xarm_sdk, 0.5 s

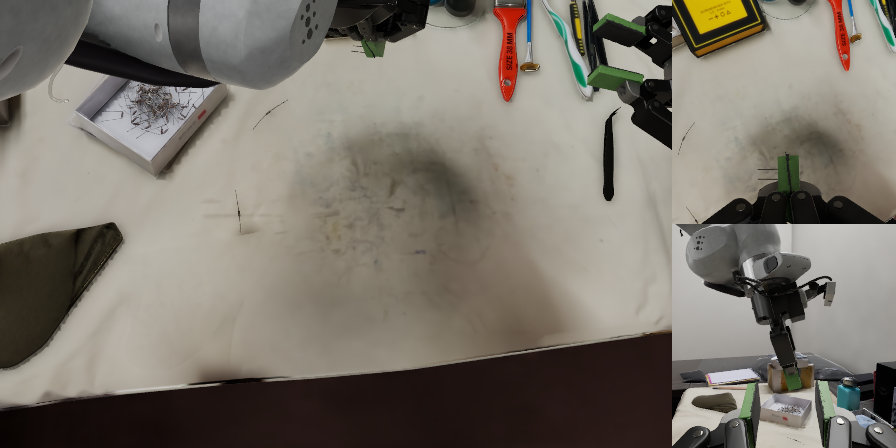R 411 -251 242, 18 95 26, 98 -19 3, 44. L 460 -56 185, 22 -29 -93, -27 -93 23, 0. Camera -10 -3 841, 39 -2 -92, 0 -100 2
right.set_servo_cartesian([410.5, -251.1, 241.6, 6.9, -74.8, -107.6])
right.set_gripper_position(431)
left.set_servo_cartesian([459.5, -55.5, 185.0, 166.0, -16.4, -12.2])
left.set_gripper_position(4)

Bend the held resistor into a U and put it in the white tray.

right.set_servo_cartesian([410.2, -260.3, 246.9, 0.3, -74.0, -100.0])
right.set_gripper_position(424)
left.set_servo_cartesian([465.1, 14.6, 161.8, 167.7, -13.0, -17.0])
left.set_gripper_position(0)
